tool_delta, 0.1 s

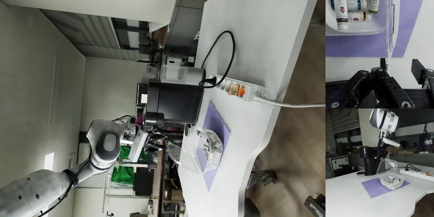R -769 120 347, -34 94 2, -78 -27 -57, 45. Camera 310, -81 10 57, 13 99 0

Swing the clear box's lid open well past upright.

R511529494521520501499
